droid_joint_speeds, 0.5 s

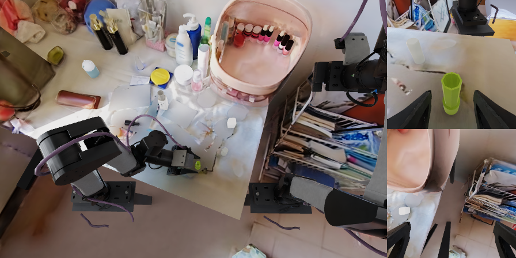R joints -14 74 91 -78 -7 -12, 279 -356 308, 50 1 -87, 1 -100 0, 90. L joints -55 103 13 60 39 19, 95 -11 42, -13 -91 -40, -99 14 1, 46. Camera -39 -5 796, 33 0 -94, 1 -100 0

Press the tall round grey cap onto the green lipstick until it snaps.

[0.00, 0.00, 0.00, 0.00, 0.00, 0.00, 0.00, -0.08, -0.54, 0.80, -1.93, -0.29, 0.29, 0.48]
